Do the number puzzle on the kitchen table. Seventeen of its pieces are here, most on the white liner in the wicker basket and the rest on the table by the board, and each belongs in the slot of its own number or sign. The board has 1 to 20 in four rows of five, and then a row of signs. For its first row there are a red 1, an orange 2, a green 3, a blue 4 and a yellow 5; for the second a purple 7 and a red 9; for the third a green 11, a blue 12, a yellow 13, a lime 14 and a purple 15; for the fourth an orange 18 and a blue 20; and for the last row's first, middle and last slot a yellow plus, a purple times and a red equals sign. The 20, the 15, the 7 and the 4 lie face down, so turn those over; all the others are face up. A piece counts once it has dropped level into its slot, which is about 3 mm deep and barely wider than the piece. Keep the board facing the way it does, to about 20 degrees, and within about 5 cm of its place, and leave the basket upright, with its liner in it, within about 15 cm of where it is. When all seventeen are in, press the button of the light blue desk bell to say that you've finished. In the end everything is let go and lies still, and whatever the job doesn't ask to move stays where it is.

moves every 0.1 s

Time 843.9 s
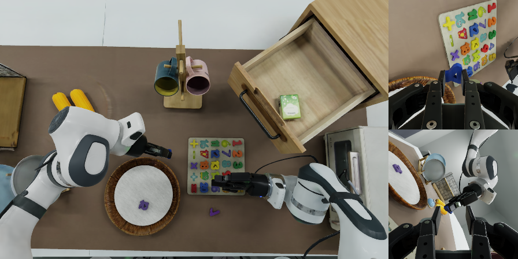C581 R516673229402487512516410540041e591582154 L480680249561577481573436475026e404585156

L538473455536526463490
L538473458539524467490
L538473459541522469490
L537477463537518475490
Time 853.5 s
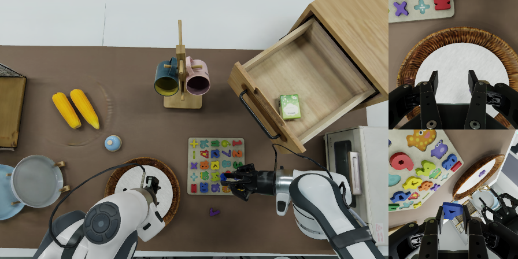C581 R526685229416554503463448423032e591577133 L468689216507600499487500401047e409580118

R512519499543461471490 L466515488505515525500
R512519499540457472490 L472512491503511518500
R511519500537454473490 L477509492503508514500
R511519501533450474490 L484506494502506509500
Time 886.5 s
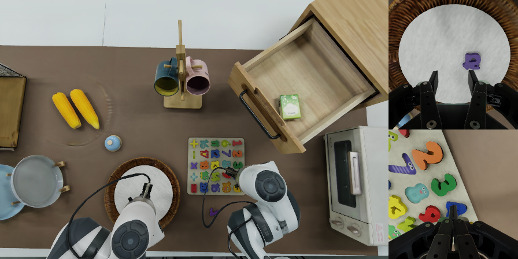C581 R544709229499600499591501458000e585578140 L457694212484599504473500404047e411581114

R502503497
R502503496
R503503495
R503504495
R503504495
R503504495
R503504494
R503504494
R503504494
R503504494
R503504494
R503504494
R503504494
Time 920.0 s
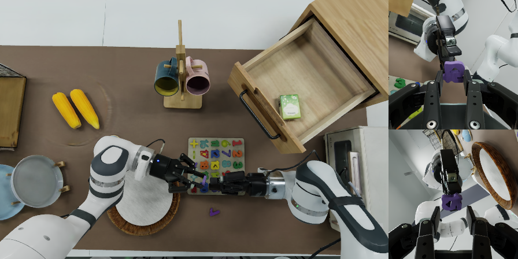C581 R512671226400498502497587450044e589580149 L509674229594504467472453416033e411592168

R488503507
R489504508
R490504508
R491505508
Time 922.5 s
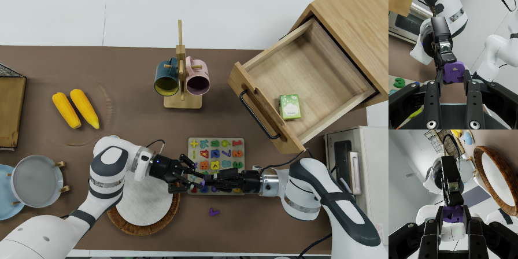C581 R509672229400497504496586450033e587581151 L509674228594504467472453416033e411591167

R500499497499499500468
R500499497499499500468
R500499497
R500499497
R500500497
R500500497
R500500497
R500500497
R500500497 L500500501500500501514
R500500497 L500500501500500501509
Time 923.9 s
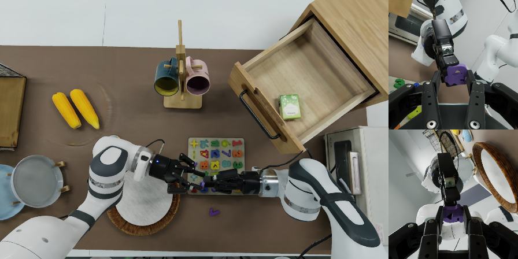C581 R508672228400497503496585448033e587581151 L509673228594505467473453416042e411591167

R502501503 L500503500
R502501503 L500503500
R501501503 L500503500
R501501502 L500503500
R501501502 L500502500
L500502500
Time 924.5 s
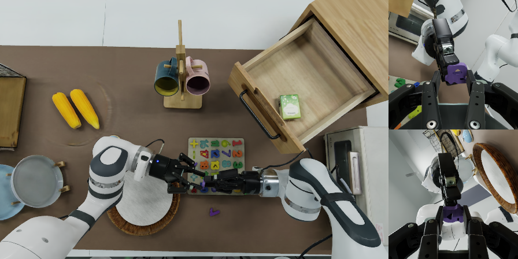C581 R509672228400497503496586449033e587581151 L509673228594505467473453416042e411591167

hold
hold
R507501499 L492502501
R514502497501500499490 L483503503
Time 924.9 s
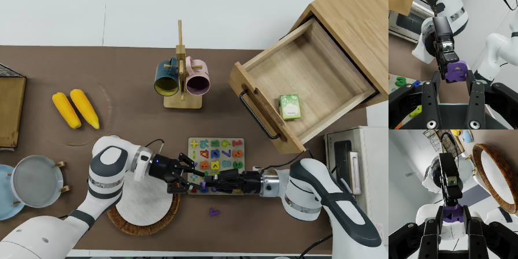C581 R509673228400497503496586449033e588581150 L508674229594506467473453416042e411591166

R519515492504498483490 L474512487501499512500
R522526488508496468490 L468520470502497523500
R518530486510493455490 L472525449504493539500
R512525485511491449490 L477524433506490550500
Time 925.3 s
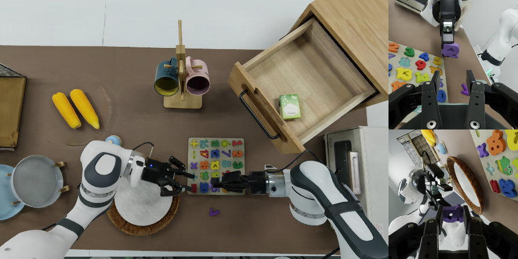C581 R517683225405530497529585456033e590579143 L500685224589533470489452413042e409586157

R506522485510487446490 L484521424511487555500
R502522487510485446490 L486519421515485556500
R501524491507482447490 L489521427517487551500
R501528494505481448490 L491525436518489545500
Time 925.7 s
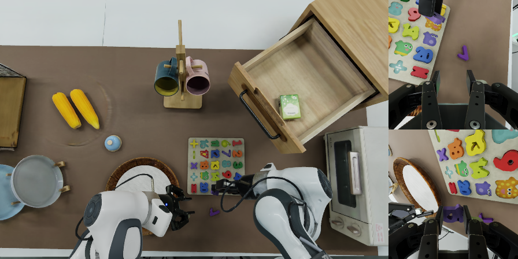C581 R520690219440579486579556475033e590576132 L499691204558581489522472407042e404579128

R501534496501480449490 L498527453516491535500
R500539497498480451490 L506529466513493528500
R497541498496484461490 L510527478508494520500
R495541498493488471490 L511525486504495515500
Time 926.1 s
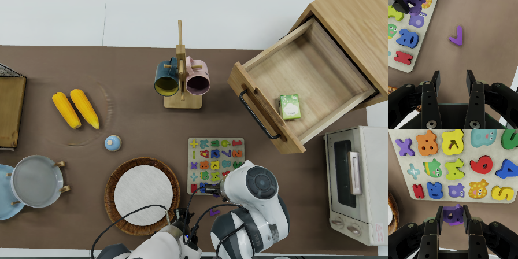C581 R523697217484597482599515493033e585577136 L501696193534594506531495405042e405580118

R496536499493493483490 L508522493501496510500
R496530500493497491490 L508518496499497507500
R496521499495499495490 L506514498498497504500
R496515498496500497490 L504511499497497503500
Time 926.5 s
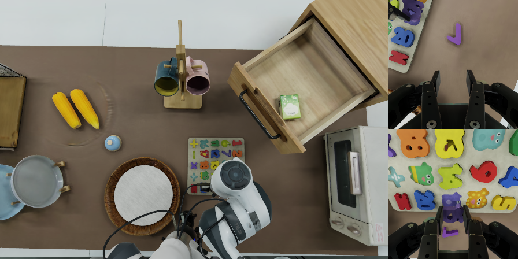C581 R523706217498597478600502499033e579580145 L503700191526596511533502405042e408580120

R495510498496501498490 L503509499497498502500
R494508498497501498490 L502508499497498501500
R494507498497501498490 L501508498497498501500
R494507498497501498490 L501508498496498501500
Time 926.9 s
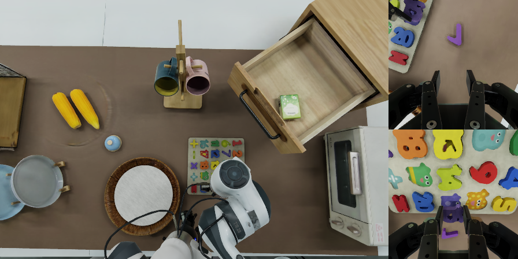C581 R523707217498597477600501498033e579580145 L504701191526596511533501406042e408580121

R494507498497501499490 L501507498497499501500
R494507497497500499490 L501505499
R494506497497500499490 L501503499
R495504497
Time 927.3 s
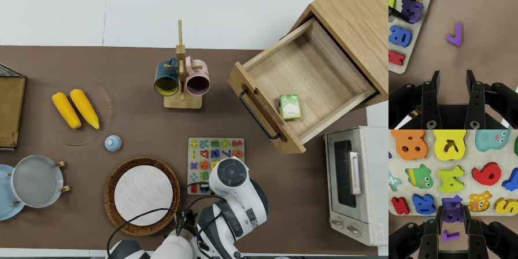C581 R522709217499597476600501498033e578581147 L504702191525596509534500406042e410580123

R497502498
R499499498 L499499499
R500498499 L498499499
R500498499 L498499499
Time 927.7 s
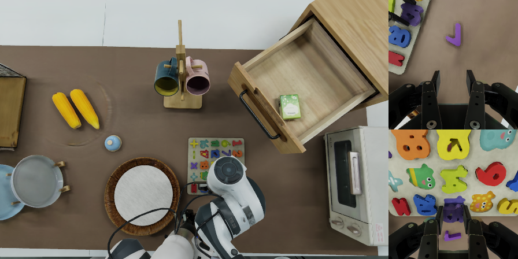C581 R522709217500597475600500498033e577582148 L504702191525596508534499406042e410580123

R501498499 L498499499
R501499499 L498499499
R501499498 L499498500
L499498500
L499498500
L498499500
L498499500
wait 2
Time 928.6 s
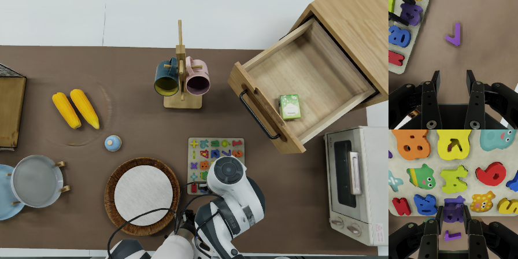C581 R522709217500597475600500498033e577582148 L504702191525597508534499406042e410580123

hold
hold
hold
hold
hold
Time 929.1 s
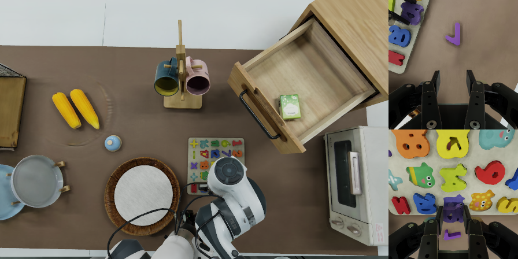C581 R522709217500597475600500498033e577581148 L504702191525597508534499406042e410580123

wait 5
R500502505
R501503508
R501503508
R501504508
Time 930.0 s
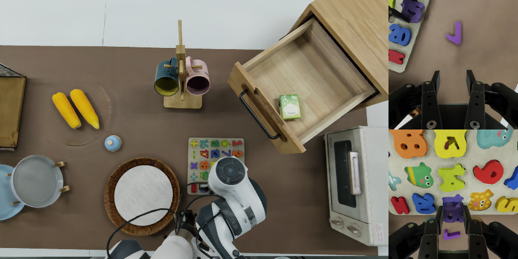C581 R522709217499597475600500497033e578581147 L504702191524597508534500406042e409580122

R500505508
R499505507
R499505507
R499505507
R499506507
R499506508
R498505508
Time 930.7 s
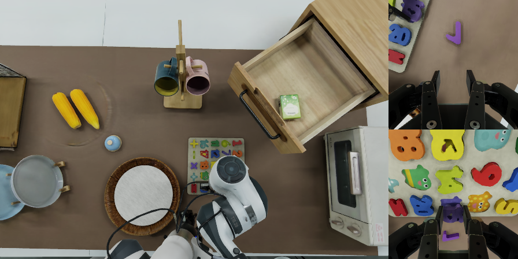C581 R523710217499597474600500497033e578582148 L504702191524597508534500406042e409580122

R497503507
R497502506
R498501506
R498501505
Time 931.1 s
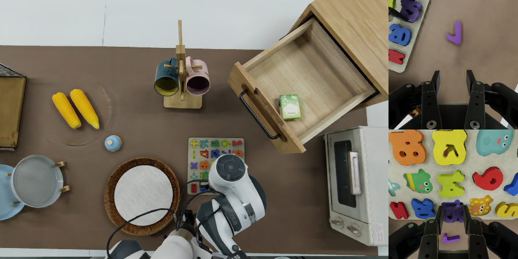C581 R522710218499597474600500498033e577582149 L504702191524597508534500406042e409580122

R499501504
R500501502
hold
hold
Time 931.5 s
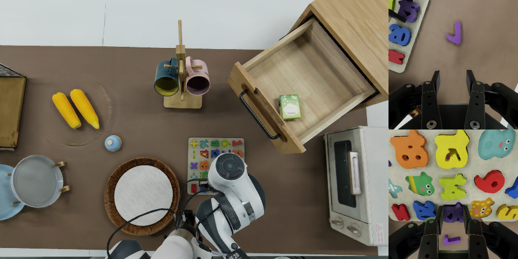C581 R522710219499597475600501498033e577582150 L504702191525597509534500406042e409580122

hold
hold
hold
hold
R502500500
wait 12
R500500500500500500514
R500500500500500500509
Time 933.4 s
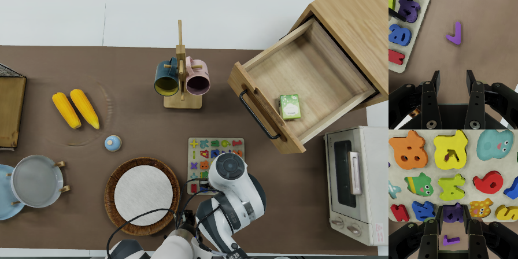C581 R522710219499597475600500498036e577582150 L504702191525597509534500406042e409580122

R500500500500500500509
hold
hold
hold
